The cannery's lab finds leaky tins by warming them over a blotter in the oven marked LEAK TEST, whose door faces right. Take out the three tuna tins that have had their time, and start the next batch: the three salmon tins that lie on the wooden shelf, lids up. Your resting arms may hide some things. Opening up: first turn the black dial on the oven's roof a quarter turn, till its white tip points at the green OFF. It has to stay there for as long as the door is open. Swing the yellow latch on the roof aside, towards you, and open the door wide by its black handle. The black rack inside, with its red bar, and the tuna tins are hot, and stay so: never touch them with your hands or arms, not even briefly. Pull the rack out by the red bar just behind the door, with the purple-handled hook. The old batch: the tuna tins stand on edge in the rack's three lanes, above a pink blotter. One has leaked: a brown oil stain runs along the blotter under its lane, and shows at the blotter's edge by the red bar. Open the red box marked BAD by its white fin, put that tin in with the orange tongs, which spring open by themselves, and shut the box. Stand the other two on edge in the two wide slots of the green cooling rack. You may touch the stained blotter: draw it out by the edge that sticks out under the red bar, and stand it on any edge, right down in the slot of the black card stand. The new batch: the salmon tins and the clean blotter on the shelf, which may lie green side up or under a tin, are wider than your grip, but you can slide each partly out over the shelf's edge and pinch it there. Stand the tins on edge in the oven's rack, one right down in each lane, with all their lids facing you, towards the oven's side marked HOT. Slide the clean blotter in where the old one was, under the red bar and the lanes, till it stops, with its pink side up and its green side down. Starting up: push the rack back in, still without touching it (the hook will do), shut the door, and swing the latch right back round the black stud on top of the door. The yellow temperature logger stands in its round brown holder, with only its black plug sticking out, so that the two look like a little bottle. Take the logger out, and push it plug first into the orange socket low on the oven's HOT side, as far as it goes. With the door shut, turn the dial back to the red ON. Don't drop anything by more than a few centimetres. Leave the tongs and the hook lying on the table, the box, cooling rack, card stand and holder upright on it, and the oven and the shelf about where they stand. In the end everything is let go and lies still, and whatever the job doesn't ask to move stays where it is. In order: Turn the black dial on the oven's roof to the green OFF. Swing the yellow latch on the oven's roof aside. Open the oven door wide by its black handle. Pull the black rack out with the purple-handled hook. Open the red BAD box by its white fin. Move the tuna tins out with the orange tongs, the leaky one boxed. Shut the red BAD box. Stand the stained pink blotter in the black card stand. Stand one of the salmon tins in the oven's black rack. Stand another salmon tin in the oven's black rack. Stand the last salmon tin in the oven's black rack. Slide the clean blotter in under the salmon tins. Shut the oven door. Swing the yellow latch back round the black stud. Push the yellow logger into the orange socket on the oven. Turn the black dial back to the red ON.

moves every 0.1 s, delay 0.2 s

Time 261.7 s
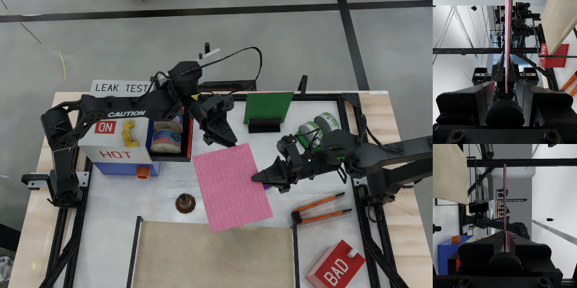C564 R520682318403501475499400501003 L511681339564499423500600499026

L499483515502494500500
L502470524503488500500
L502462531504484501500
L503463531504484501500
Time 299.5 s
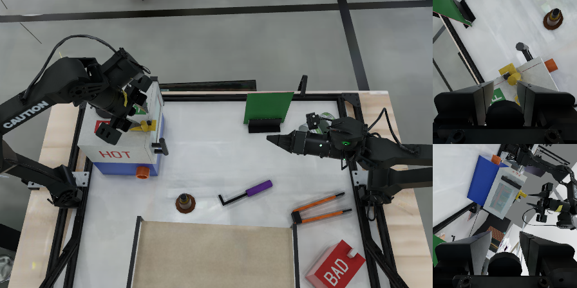C564 R534698352405517526470425441039 L454689363535592518450535421029

hold
hold
hold
hold
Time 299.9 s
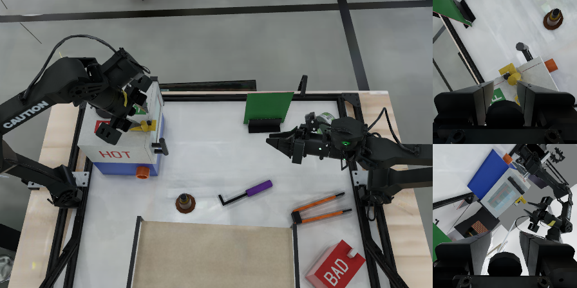C564 R534697353405518526469432434039 L454689363535592518450535421029

R498499499
R493499498503498497500
R486499497506496494500
R479499495508493491500
R473500493510491488500
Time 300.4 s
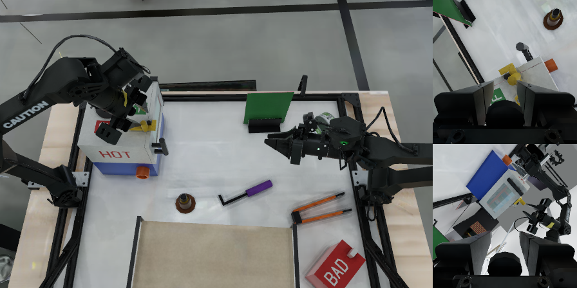C564 R531697352405520525468436430039 L454689363535592518450535421029

R467501492512489486500
R462504490514486485500
R459508488515484485500
R456513486515482485500
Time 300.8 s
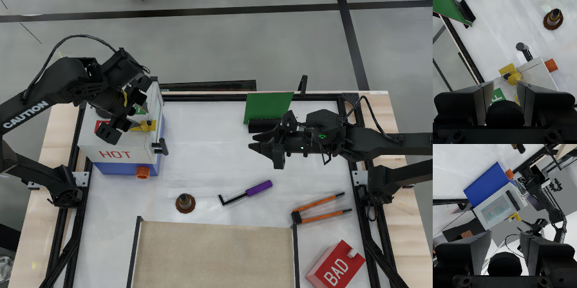C564 R518697349407534514470454417039 L454689363535592518450535421029

R454517484515481485500
R455522483515479485500
R456526481515478486500
R458530480514478487500
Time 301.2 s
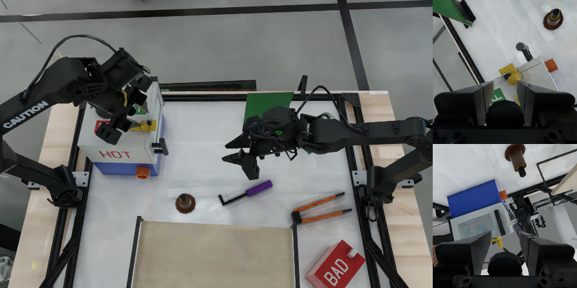C564 R500704342415552498488477403039 L454689363535592518450535421029

R462533479513478488500
R466535479511478490500
R471535480509479491500
R476534482507481493500
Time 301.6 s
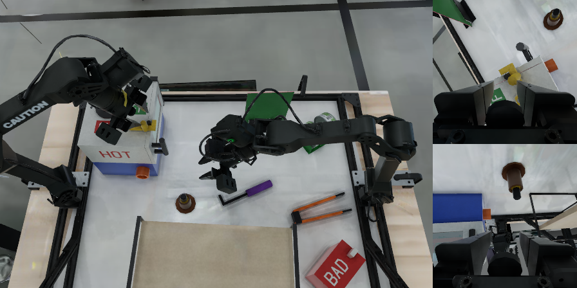C564 R485717334428567484517494402039 L454689363535592518450535421029

R481530484506484494500
R486525486505487496500
R491519490504490496500
R495512494502494498500
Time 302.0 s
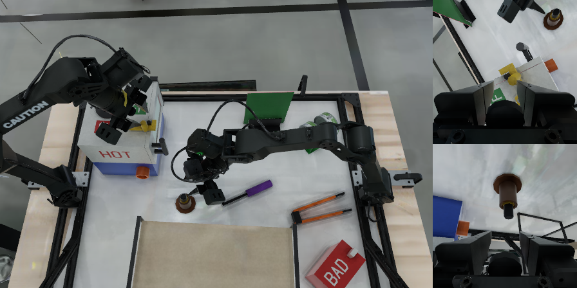C564 R477730327439575474539499408039 L454689363535592518450535421029

R497505498
R499502500
hold
hold
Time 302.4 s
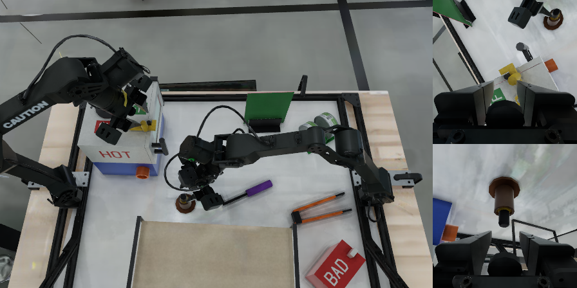C564 R476733325442576471544500410039 L454689363535592518450535421029

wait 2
R499504500
R498507500
R498507499
R498507499
R498506499
R498506500
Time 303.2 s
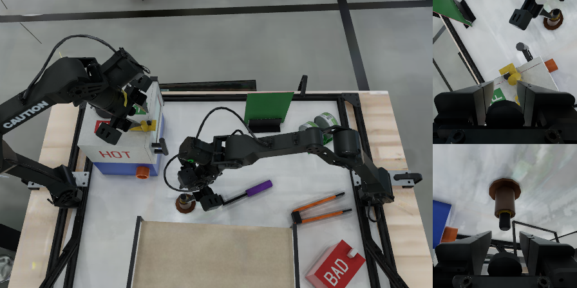C564 R475735325442576471544500410039 L454689363535592518450535421029

R499504499
R499505499
R499505499
R498505499
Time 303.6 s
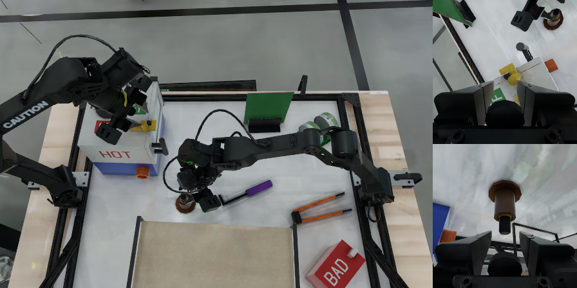C564 R474737325442576471544500410039 L454689363535592518450535421029

R498505500
R498505499
R498505499
R498505499
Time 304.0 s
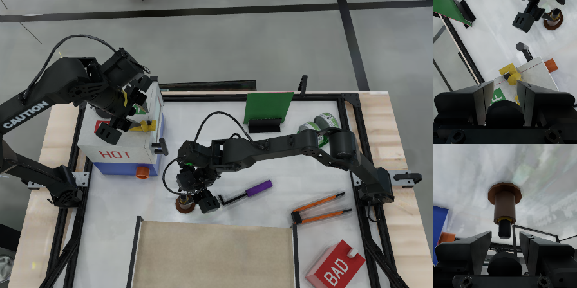C564 R474739324442576471544500410039 L454689363535592518450535421029

R498505500
R499503500500500500461
R500502500500500500461
R500501500500500500474
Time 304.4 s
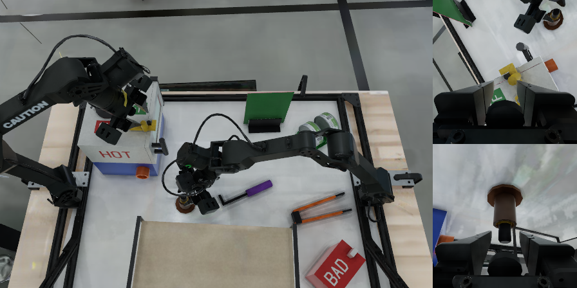C564 R473740324442576471544500410027 L454689363535592518450535421029

R500501500500500500483
R500501500500500500483
R500501500500500500483
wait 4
R501476500
R502452500
R502446499497501508490
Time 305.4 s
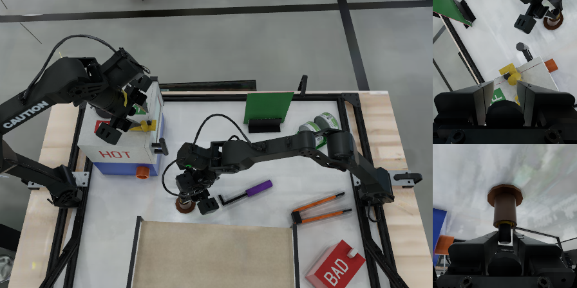C564 R473739324442577471544500410018 L454689363535592518450535421029

R503455498494501515490
R503468497492501518490
R504474498491501519490
R504477498491501520490
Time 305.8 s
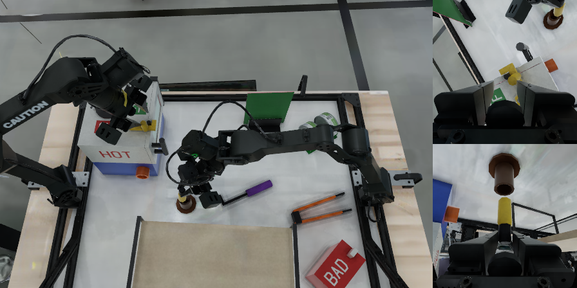C564 R474720324431565468543500410018 L454689363535592518450535421029

R504477497491501519490
R504476498491501519490
R505477498491501519490
R505477498492501520490
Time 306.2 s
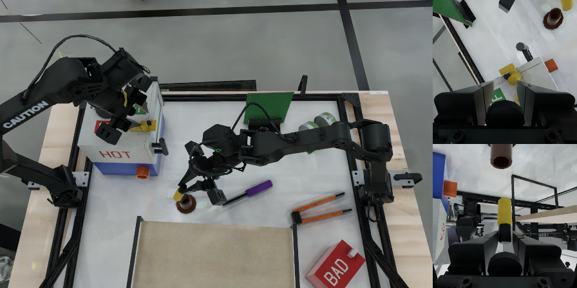C564 R476712323416540462541500409018 L454689363535592518450535421029

R505477498492501520490
R505476497491501519490
R505476498491501519490
R503485499495501512490
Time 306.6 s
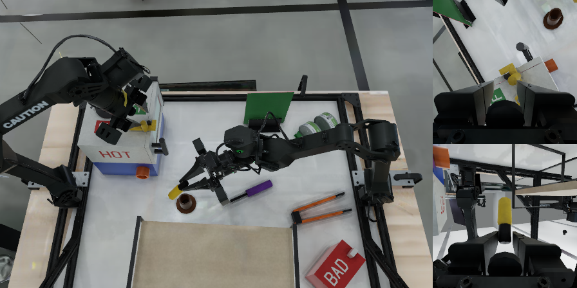C564 R477703322408511461539500408018 L454689363535592518450535421029

R501495500498500504490
hold
hold
R500498500
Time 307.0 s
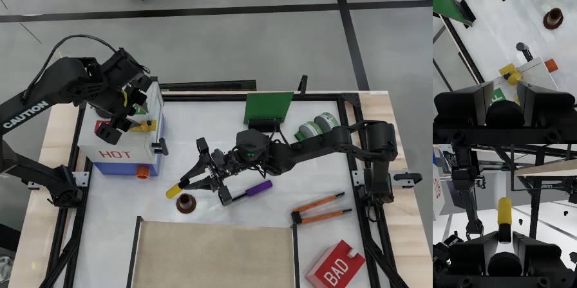C564 R478699322408500462538499408018 L454689363535592518450535421029

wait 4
L493490495503504500517
L486480491506508499517
L489485493504506499510
L496495498
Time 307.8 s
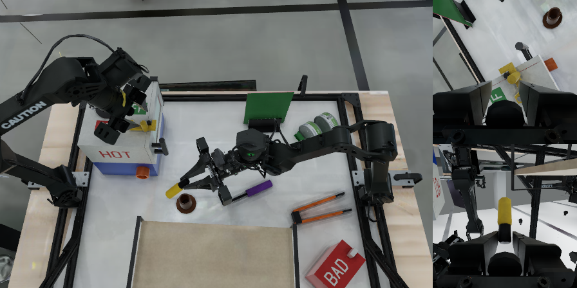C564 R478699322408500462538499408018 L452686361537591520446538425044

hold
hold
hold
hold
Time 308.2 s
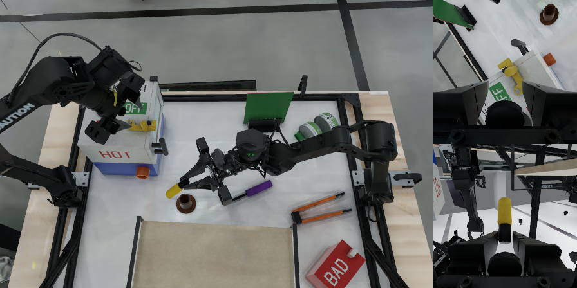C564 R478699322408500462538499408018 L451684361537590520444539427045

L502500499501502500500
L504502498504505500500
L508504497507510499500
L512506494511515499500
L515507491515519499500
L517509489518522498500
L518510486520525498500
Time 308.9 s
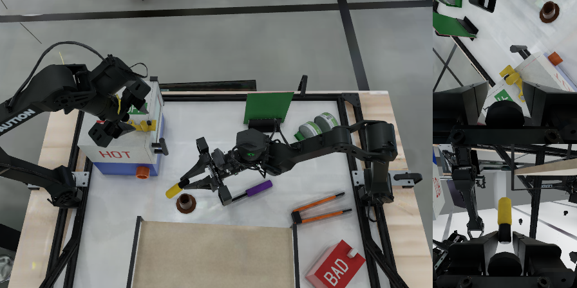C564 R478699322408500462538499408018 L455687358543587524432549445045

L519510482522527497500
L520510478524528497500
L519511476526528496500
L516512473528528495500
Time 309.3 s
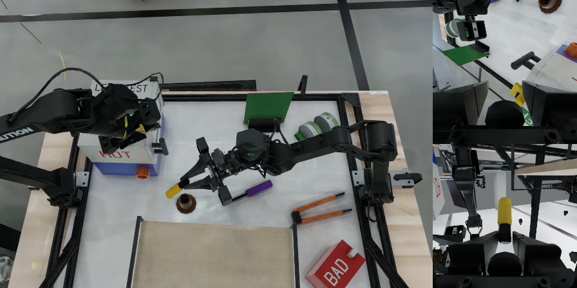C564 R478699322408500462538499408018 L463691350557577529422562490045

L513511470528527494500
L510511469528526493500
L506511469527524493500
L502511469526522493500
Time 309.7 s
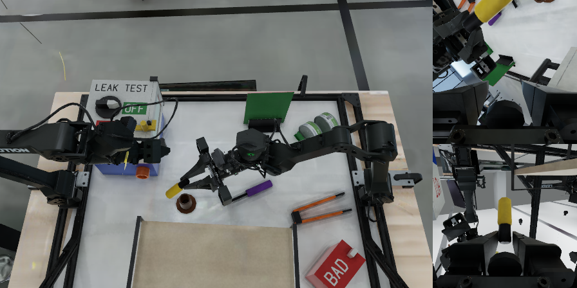C564 R478699322408500462538499408018 L468696338575560529434561543045

L498511470525519492500
L495511473523517492500
L493510476521515492500
L491510479519513492500
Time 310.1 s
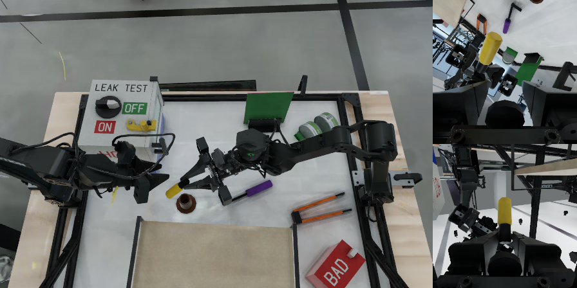C564 R478699322408500462538499408018 L468700326588542522459546579045

L490510482517510493500
L491508485514508494500
L492506489511506495500
L494505493508504496500
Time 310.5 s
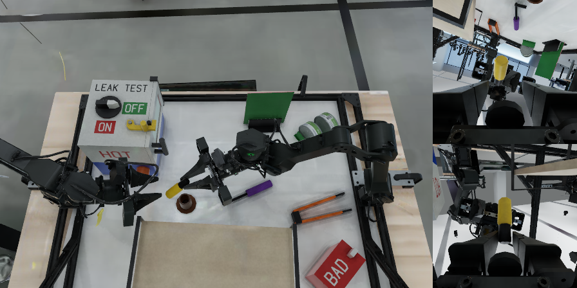C564 R478699322408500462538499408018 L464704318595528515477528593045

L496503496504503498500
L498501499
hold
hold
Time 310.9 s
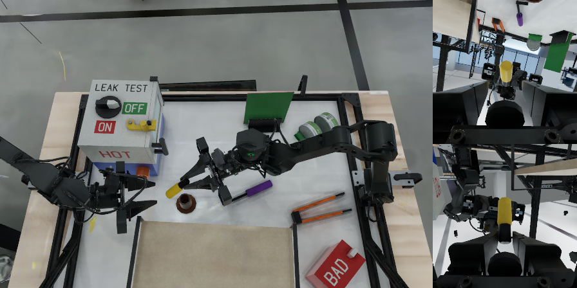C564 R478699322408500462538499408018 L462705316596523513482522596045

hold
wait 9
L504503500
L507506501
L508507502
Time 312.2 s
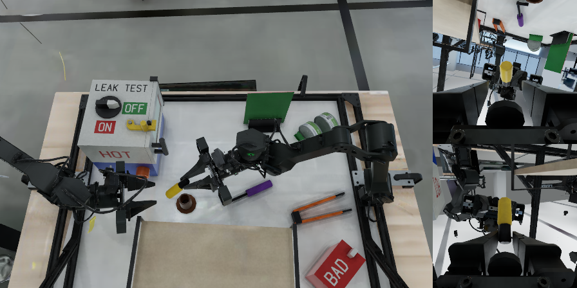C564 R478699322408500462538499408018 L463706316596523513482522596045

L507506501
L507505501
L507502501
L507501501
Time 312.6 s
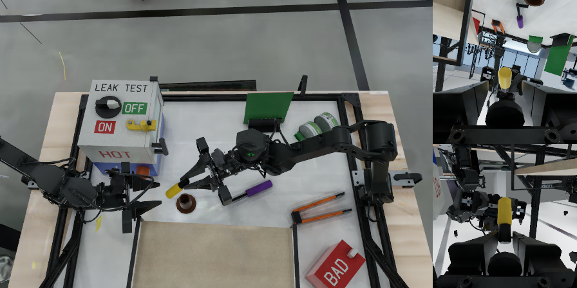C564 R478699322408500462538499408018 L466708317596523513482523596045

L507501500
L506501500
L506500501
L504500501
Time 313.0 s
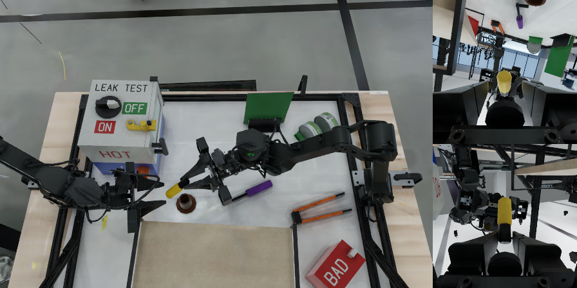C564 R478699322408500462538499408018 L468709317596524513482523596045

L504500501
L505501500
L505500500
L505499501
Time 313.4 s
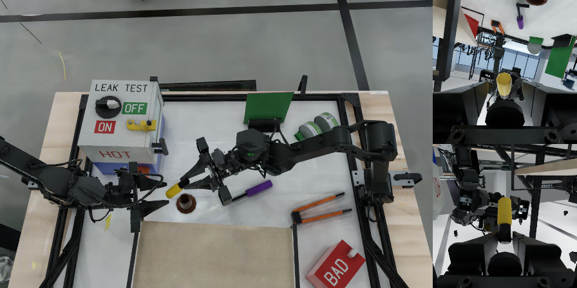C564 R478699322408500462538499408018 L470710317596524513482523596045

L505500501
L505500500501500499500
L505499501
L505500501
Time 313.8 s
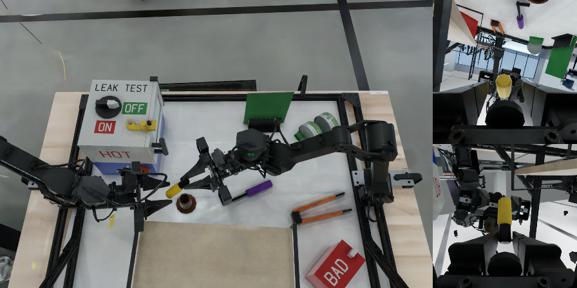C564 R478699322408500462538499408018 L472710318596523513482523596045

L504501500
L502500499500500500460
L501500500500500500460
L500500500500500500469
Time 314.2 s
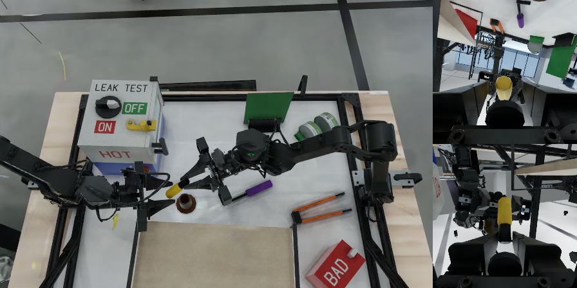C564 R478699322408500462538499408018 L473710318596523513482522596032

L500500500500500500478
L500500500500500500478
L500500501500500500478
hold
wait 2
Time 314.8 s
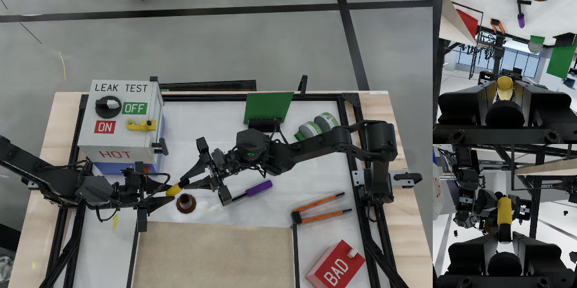C564 R478699322408500462538499408018 L473710318597523513482522596024

hold
R500500500500500500519
R500499500500500500519
R500500500500500500516
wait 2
